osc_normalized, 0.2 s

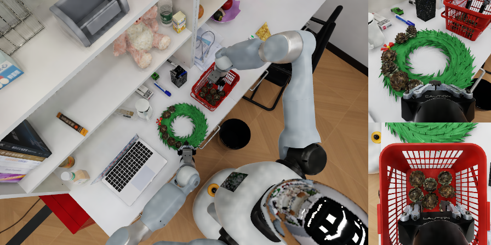R 455 -381 48, -1 9 -100, 100 7 0, 46. L 365 -54 38, 47 -48 -74, -71 -71 1, 0. Camera 223 118 1227, 18 -20 -96, -73 -68 0

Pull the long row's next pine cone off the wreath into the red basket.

[-0.004, 0.006, 0.306, -0.001, 0.001, 0.002, 0.10, 0.000, 0.000, 0.000, 0.000, 0.000, 0.000, 1.00]
